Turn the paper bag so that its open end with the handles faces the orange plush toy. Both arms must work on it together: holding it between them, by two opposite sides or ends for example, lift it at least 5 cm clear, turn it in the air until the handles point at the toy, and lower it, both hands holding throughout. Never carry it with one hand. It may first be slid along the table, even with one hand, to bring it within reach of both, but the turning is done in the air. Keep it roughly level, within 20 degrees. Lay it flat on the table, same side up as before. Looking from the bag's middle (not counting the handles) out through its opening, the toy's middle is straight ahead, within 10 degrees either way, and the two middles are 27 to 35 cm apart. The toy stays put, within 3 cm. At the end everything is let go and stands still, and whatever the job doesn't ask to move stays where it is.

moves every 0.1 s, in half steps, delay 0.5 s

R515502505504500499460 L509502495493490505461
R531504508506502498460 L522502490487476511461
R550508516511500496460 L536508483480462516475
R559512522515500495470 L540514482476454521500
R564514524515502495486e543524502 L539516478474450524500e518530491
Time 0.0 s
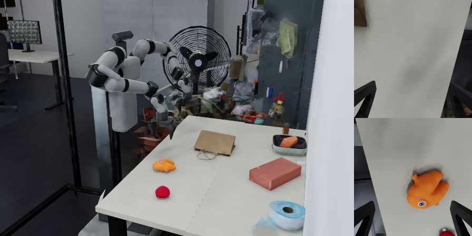C520 R485669649499600498593500464090e416581618 L518668737501600500405501532090e484581806

R564514526515502495500e544524506 L538516476474450524500e516532492
R569510527515500495500 L543510472472450523500
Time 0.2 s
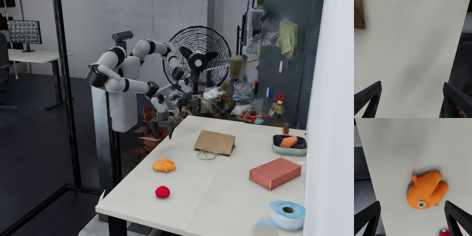C520 R486668649500600499593500464066e417581617 L518668736497600497404498528066e484582806

R578504523516500490500 L545510471472450523500
R566512525517500494500 L539518478473452525500
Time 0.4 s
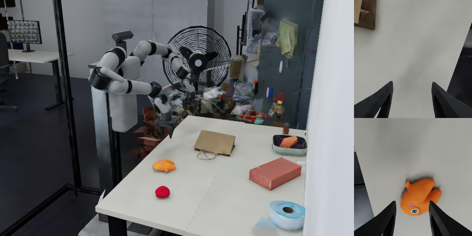C520 R492669651502600503593499464034e420584617 L522668734493599488401494515048e485584806

R559518528518500496500 L539516473473452525500
R563514529516502497500 L542512470472450523500
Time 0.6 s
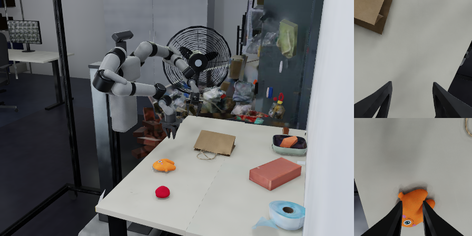C520 R497671654503600509593501463024e424587617 L526669732487596477401486498050e487588806

R565510528516502497500 L542510470472450523500
R564512530518500496500 L541512473473452525500
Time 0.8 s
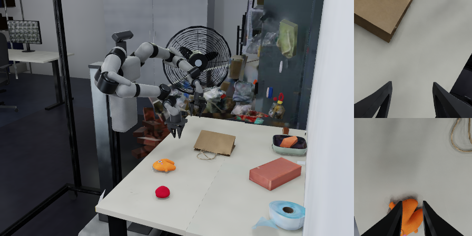C520 R508671656508599515593498463024e429591618 L532669728484591462405475479050e489592805

R563514529518500496500 L544512474472452523500
R561514527518500496500 L545510471470450523500
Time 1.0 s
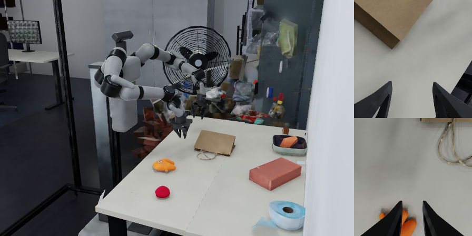C520 R512672658509598519593499463024e432593619 L534671727483587454411467469050e489596805

R561512529518500496500 L543512472471450525500
R563512529518500496500 L546512475473450525500
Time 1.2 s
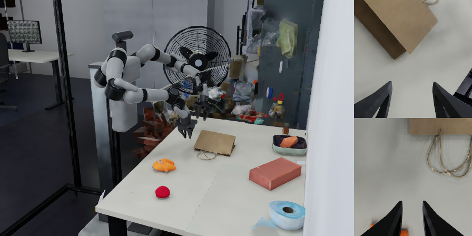C520 R519673660511597523593498462024e436597620 L538671724486581443420456458050e490600804

R565512528516500497500 L546510475472450523500
R551510524512500498500 L538508480479460518500
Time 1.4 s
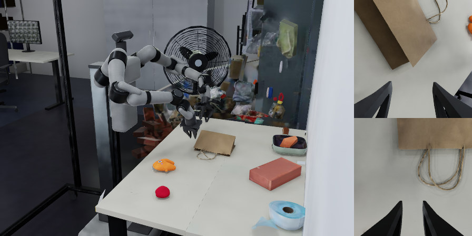C520 R526674663514595529592498462024e439601621 L543672721490574433432446450050e490604804

R537508521510498499500 L527510486484472516500
R519504510506498500500 L517504494492484507500
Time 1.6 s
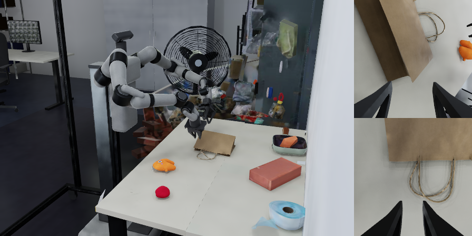C520 R532675665516593535592499462024e443605623 L547673718497565424447435446050e490608803

R504502501 L510500499496494501500
L505500502
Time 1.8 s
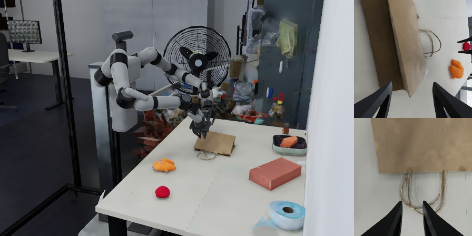C520 R539677667518590539592499461024e447609626 L551673715505558418462426445050e489612802

L505498502
L504498501
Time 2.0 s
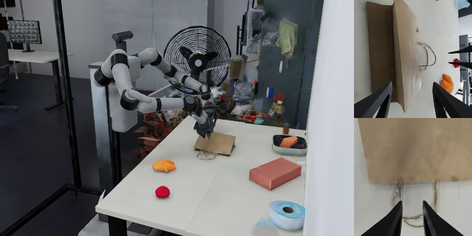C520 R544677670519588543592499462024e450611629 L554674714512552416474420446050e489615801

L504498501
hold
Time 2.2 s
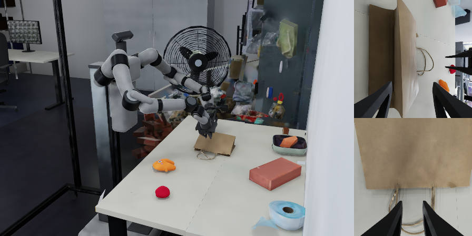C520 R545678671519588544593499462024e451612630 L555675713515551415477418447050e489616801

hold
hold
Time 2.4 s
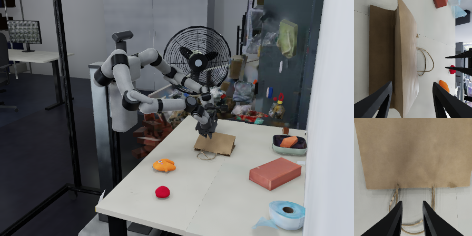C520 R545678671519588544593499462024e451612630 L556675713515551415477418447050e488616801

hold
R502518499 L504510492
R503534501 L505520485500498500500
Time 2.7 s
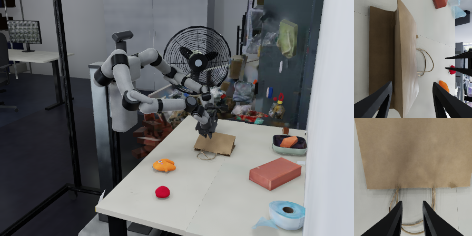C520 R545677671519588545593500462024e451612630 L556675713515550415477418447050e489616801

R503554503 L506532475
R505564507 L508538469
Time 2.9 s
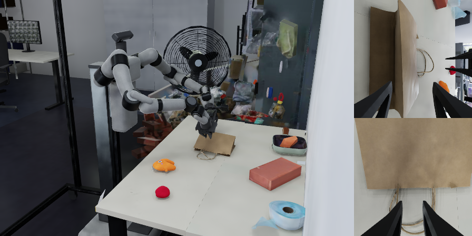C520 R545677671518588545593500462024e451612630 L556675713515550415477418447050e489616801

R507568508499498498500 L511542466
R507566508 L509534461500498500500
R508552506 L504524463
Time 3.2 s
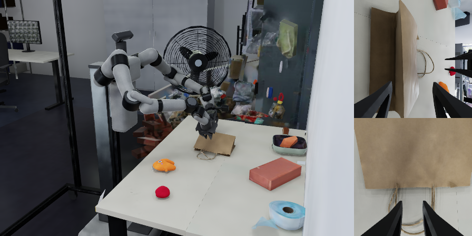C520 R545679670518588545593500462024e451613630 L557676713516550415478418447050e489617800

R506538504 L504516469
R507520502 L507510485
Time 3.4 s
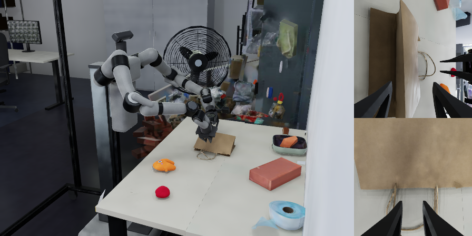C520 R545685670517588545593501462024e452616632 L558679710516550415478418447050e490620797

R507512502 L507506491
R506504500 L505502496
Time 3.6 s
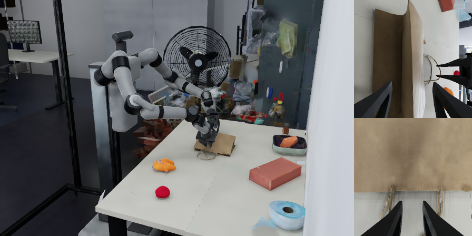C520 R546692671517588545593501463024e453619634 L559683708517551415479418447050e491623794

R506500500 L502502499
R506498498
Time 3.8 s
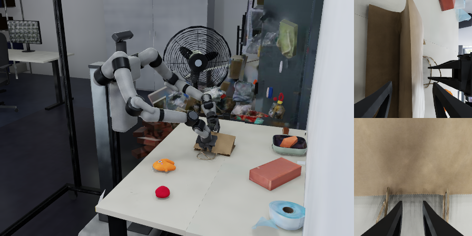C520 R546697671516588545593501464024e454621636 L559685704516550415480417448050e491625791

R506498498
R506498498 L503504501
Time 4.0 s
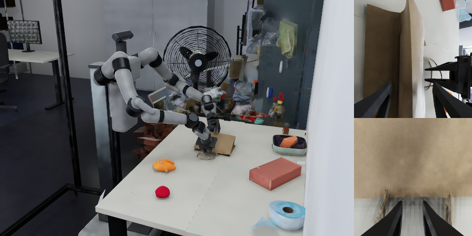C520 R546699672516588545593501464024e454622637 L559686702516550415480417448050e492626790

R506498498
hold
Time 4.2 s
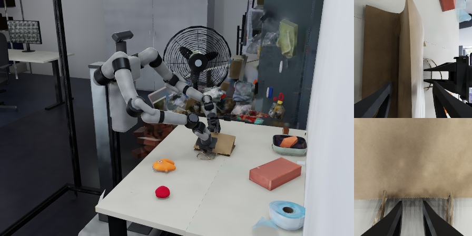C520 R546700672516588545593501464024e454623637 L560686702517550415480417448050e492626789

hold
hold
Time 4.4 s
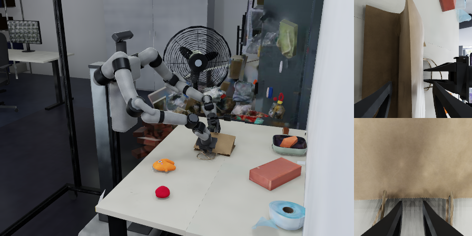C520 R546700672517588545593501464024e454623637 L560686702517550415480417448050e492626789

hold
L500500500500500500460
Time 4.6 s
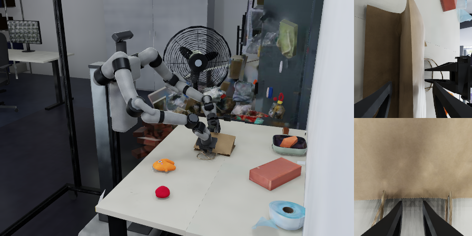C520 R546700672517588545593500463024e454623637 L560687702517550415479418447050e492626789

L500500500500500500460
L500500500500500500465
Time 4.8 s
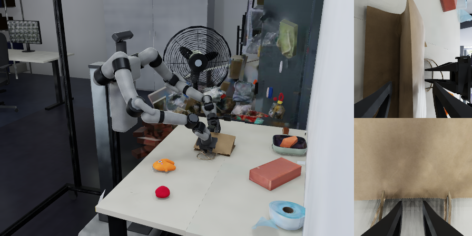C520 R546700672518588545593500463024e454623637 L560687702517550415479418447050e492626789

L500500500500500500486
L500500500500500500486
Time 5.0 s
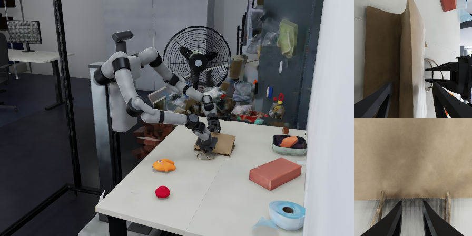C520 R546700672518588545593500463024e454623637 L560687702517550415479418447050e492626789

L500498500500500500486
L501496504492500503490
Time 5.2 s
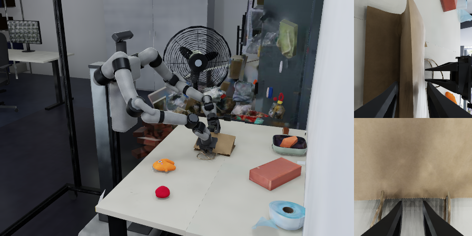C520 R547700672518588545593500463024e454623637 L560687702517550415479418447026e492626789

L503496508483500506490
L501498508484500508490
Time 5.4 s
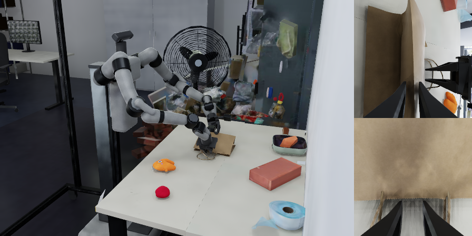C520 R547700672518588545593500463024e454623637 L560687702517550415479418447015e492626789

L499500504493502505490
L492500496
L494498496
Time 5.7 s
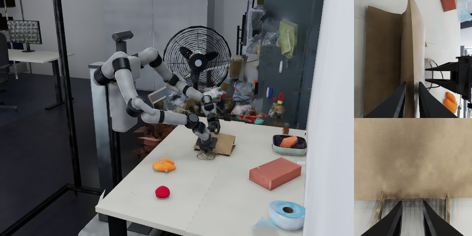C520 R547700672518588545593500463024e454623637 L560687702517550415479418447015e492626789

L495498498
L495498498
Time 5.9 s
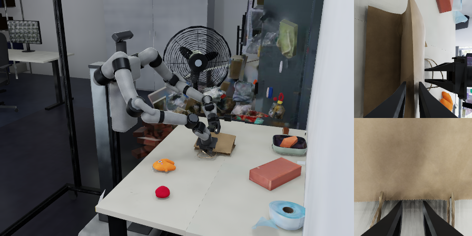C520 R547700672518588545593500463024e454623637 L561686703517546413480415451015e492626789

L497498497
hold
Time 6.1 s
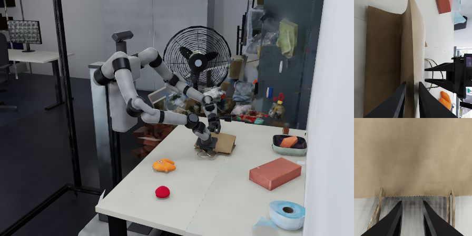C520 R547700672518588545593500463024e454623637 L561687704516545412481414452015e492626789

hold
hold
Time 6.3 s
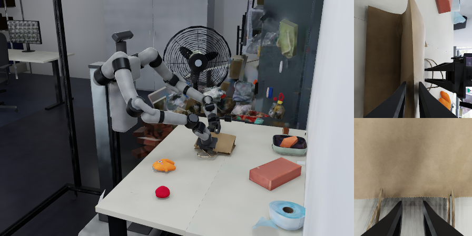C520 R547700672518588545593500463024e454623637 L561687703516545412481414452015e492626789

hold
hold
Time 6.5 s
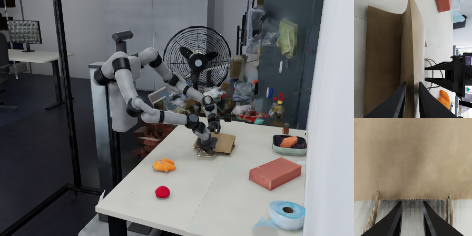C520 R547700672518588545593500463024e454623637 L560687703515545412481414453015e492626789

R505500513
R509500525
R511498530 L500496500
R508494529 L497494499
R504474524 L497474499
R501456521 L497454497
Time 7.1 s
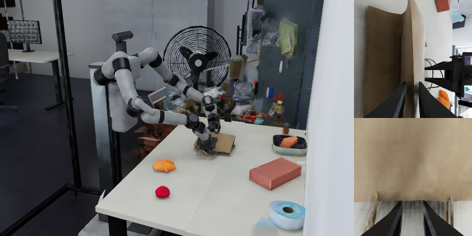C520 R547700672518588545593500463024e455623637 L560686703515545412481414453015e492626789

R502430516 L495430493
R501416515 L497416491
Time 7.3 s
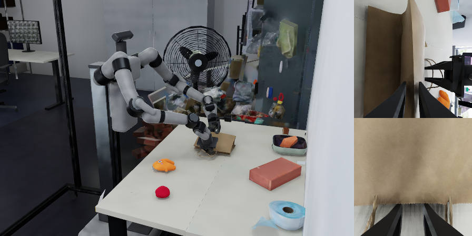C520 R548700673518588544593499462024e455623638 L561686703515545412481414453015e492626789

R498422513 L497420491
R496434514503496501500 L495432493
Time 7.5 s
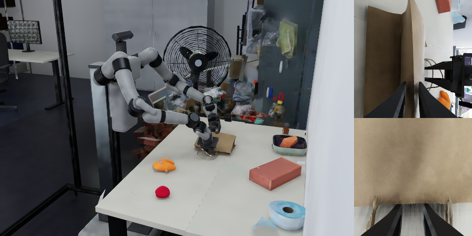C520 R548700674518588543592500462024e456623638 L561686704516546412482414452015e492626790

R493466517503496503500 L494464494
R493488515503496503500 L494484494
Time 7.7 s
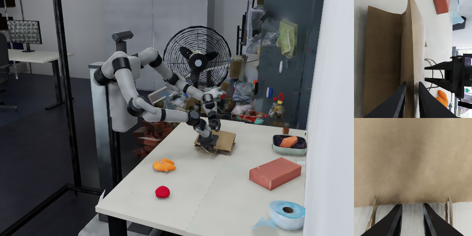C520 R548696674519588543592500461024e455621637 L561682705516546413482414452015e492624791

R491498516503496503500 L492496494
R491500516504496505500 L492496494
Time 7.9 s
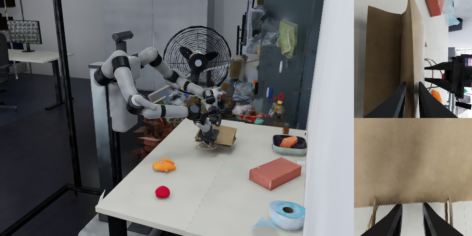C520 R549687674520588543592498461024e455618635 L561674705517545412482414452015e492621793

R491500516504496505500 L492496494
R491500516503496503500 L494496494
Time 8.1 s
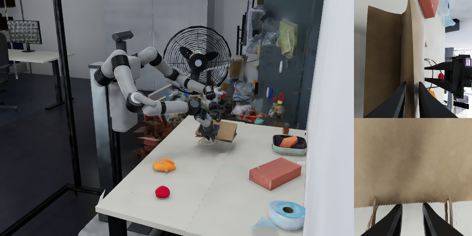C520 R549682674520588543592498461024e455615634 L562668704517545412482414452015e492619795

R495500515 L495496493
R496500512 L495498493
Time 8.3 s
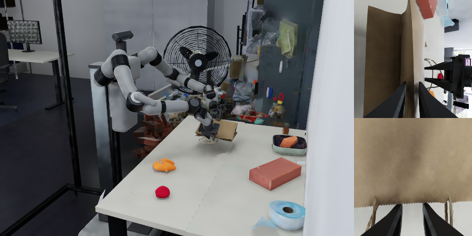C520 R550681674520588543592498461024e455615634 L562667704517545412481414452015e492618795

R498498511 L495496493
R498498511 L495496493
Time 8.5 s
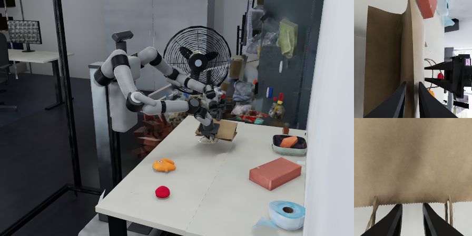C520 R549681674519588543592499462024e455615634 L562667705516545412481414452015e492618795

R497498510 L495498493
R499498509 L497496492
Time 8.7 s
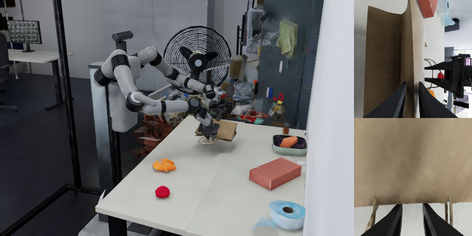C520 R549681674519588543592499462024e455615634 L562667705516546412481414452015e492618795

R499498509 L497496492
R499498509 L498496494
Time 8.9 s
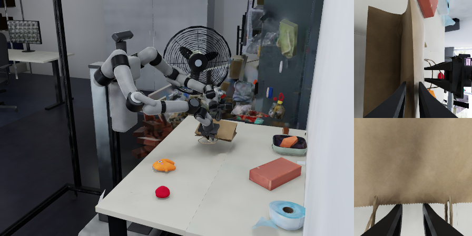C520 R549682674518588544592499462024e455615634 L561667705516546413482414452015e492618795

R501496508 L498498494
R501496508 L498496494
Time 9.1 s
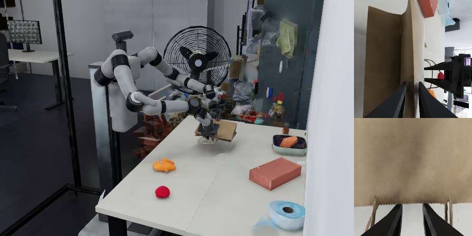C520 R548682674518588544593500462024e455615634 L561667705516546413482414452015e492618795

R499498509 L498496494
R501498508 L498496494
R501498508 L498498494
R501496508 L498498494
R493496509502506499500 L496498489497508499490
R484498510502514499500 L494496483497514499490
R479494505501522496500 L491496475497524499490
R470496504503528497500 L487498470498532501490
R469496502503530497500 L485498465498534501490
R470494498501530496500 L486496460498534501490
R474492499501532496500 L486494460498534501490
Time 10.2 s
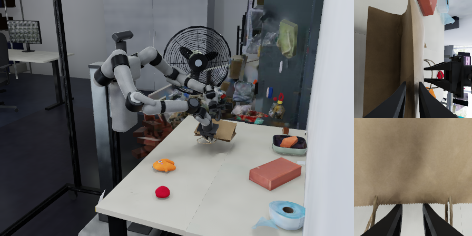C520 R547681674518588543591501459024e454615633 L561667704514545412480414453015e493618794

R474492499501532496500 L484496461498534501490
R480502498501524496500 L485502465496528501490
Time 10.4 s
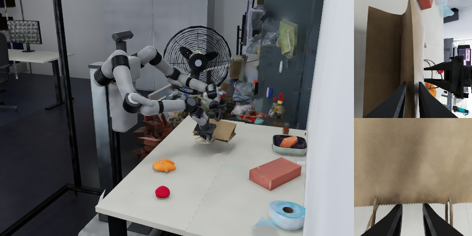C520 R544682674522588541587501451024e451616631 L560667703506545411476414455015e495618791

R487512498499518496500 L483514470497520503490
R496538499499510496500 L486540479499512503490
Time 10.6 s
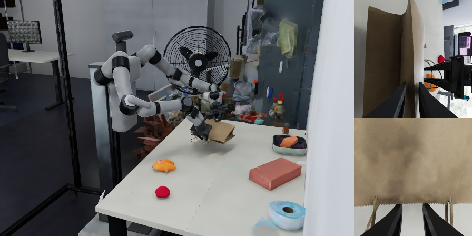C520 R539682674526588539581502442024e447618629 L559668701496546411471414457015e498617786

R504556501 L491558486499506503490
R512564498 L492566488
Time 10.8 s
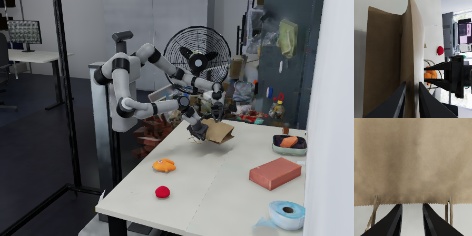C520 R536682674530588536574502433024e444621629 L559667698486546412466415461015e501615779

R509562497 L490568489
R507546495 L488554489
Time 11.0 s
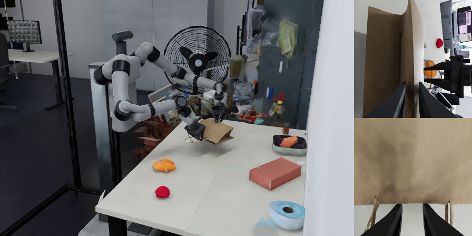C520 R534682674534588533569501427024e441625629 L558668696478546414462415464015e504613774

R506530494 L490540489
R511514494 L494524489
